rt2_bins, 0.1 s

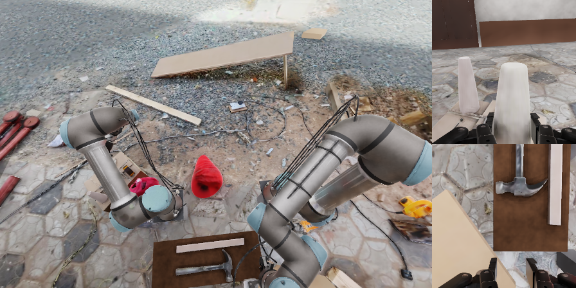R -331 -115 608, 0 -3 -100, 100 1 0, 40. L 329 793 338, -82 45 -34, 50 87 -5, 46. Camera -194 35 1471, 46 -3 -89, -10 -99 -2

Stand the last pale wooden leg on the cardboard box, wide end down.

0 128 128 128 128 128 128 140 128 128 128 128 128 128 238
